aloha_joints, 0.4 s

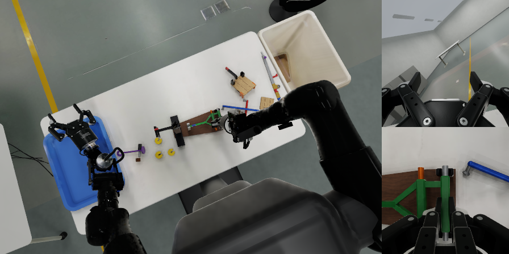R joints 77 -2 -48 83 -10 -25 -26, 325 -129 58, 33 3 -94, -8 -99 -6, 12. L joints -31 9 -54 -22 -11 -32 -37, 539 455 228, 94 30 13, 32 -72 -62, 88. Camera 235 51 926, 11 -4 -99, -33 -94 0
[-0.536, 0.165, -0.942, -0.385, -0.187, -0.560, -0.638, 1.00, 1.338, -0.033, -0.830, 1.455, -0.169, -0.432, -0.452, 0.13]

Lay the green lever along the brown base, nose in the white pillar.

[-0.536, 0.165, -0.942, -0.385, -0.187, -0.560, -0.638, 1.00, 1.302, -0.017, -0.831, 1.407, -0.180, -0.423, -0.450, 0.00]
